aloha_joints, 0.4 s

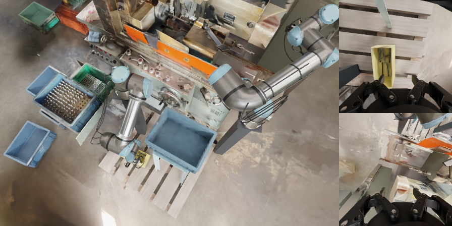R joints 44 -127 111 -95 -71 -41, 368 -500 728, 47 -2 -88, 2 100 -1, 88. L joints -100 32 72 -193 -100 -269, -378 409 -388, 3 17 -99, -98 19 0, 88. Camera -614 -31 1658, 36 9 -93, 24 -97 0
[-1.742, 0.558, 1.250, -3.373, -1.743, -4.689, 1.00, 0.770, -2.225, 1.939, -1.655, -1.241, -0.717, 1.00]

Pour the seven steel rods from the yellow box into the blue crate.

[-1.767, 0.797, 0.880, -3.245, -1.744, -4.716, 1.00, 0.770, -2.225, 1.939, -1.655, -1.241, -0.717, 1.00]
